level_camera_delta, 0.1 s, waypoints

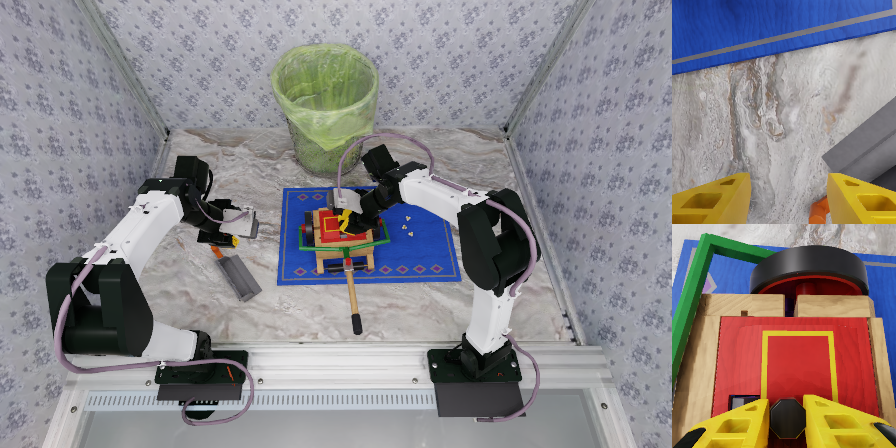R 15 758 442, -65 76 -4, -9 -2 100, 17. L -248 732 404, 32 93 19, -11 24 -96, 37. Camera 853, -1 87 50, 100 1 0

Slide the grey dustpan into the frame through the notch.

R504500502500501500483 L451522496484498522501
